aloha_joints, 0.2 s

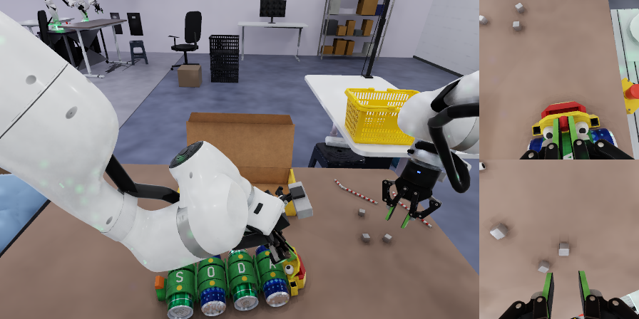R joints -13 -4 6 -137 14 117 34, 415 -414 80, -22 21 -95, -71 -70 1, 36. L joints -13 4 -52 -139 -63 172 80, 286 -105 93, 9 -58 -81, -99 -16 1, 14. Camera -113 2 595, 84 1 -54, 2 -100 1
[-0.224, 0.071, -0.910, -2.434, -1.101, 3.009, 1.405, 0.16, -0.220, -0.072, 0.105, -2.386, 0.240, 2.041, 0.587, 0.41]

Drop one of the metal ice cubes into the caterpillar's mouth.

[-0.202, 0.079, -0.949, -2.422, -1.296, 3.032, 1.590, 0.00, -0.220, -0.072, 0.105, -2.386, 0.240, 2.041, 0.587, 0.41]
